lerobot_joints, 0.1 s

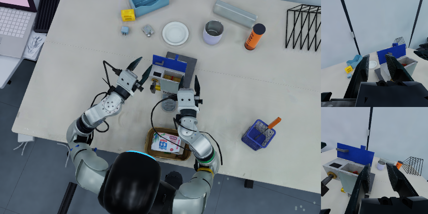R joints -47 -18 8 -42 52 74 -47, 364 -55 251, 98 20 -2, 20 -96 19, 35. L joints -40 42 -2 -37 -57 49 23, 368 92 271, 94 -35 4, -34 -93 -12, 35. Camera -1 -63 1130, 27 8 -96, 26 -96 0
{"right_j1.pos": -47.2, "right_j2.pos": -18.5, "right_j3.pos": 8.4, "right_j4.pos": -41.5, "right_j5.pos": 51.9, "right_j6.pos": 73.7, "right_j7.pos": -47.4, "right_grip.pos": 43, "left_j1.pos": -39.7, "left_j2.pos": 42.3, "left_j3.pos": -2.4, "left_j4.pos": -36.6, "left_j5.pos": -57.0, "left_j6.pos": 49.0, "left_j7.pos": 23.3, "left_grip.pos": 42}

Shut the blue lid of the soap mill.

{"right_j1.pos": -41.0, "right_j2.pos": -34.0, "right_j3.pos": 9.4, "right_j4.pos": -41.7, "right_j5.pos": 44.6, "right_j6.pos": 57.1, "right_j7.pos": -26.7, "right_grip.pos": 45, "left_j1.pos": -49.7, "left_j2.pos": 29.0, "left_j3.pos": -15.3, "left_j4.pos": -36.9, "left_j5.pos": -46.9, "left_j6.pos": 51.5, "left_j7.pos": 42.2, "left_grip.pos": 43}
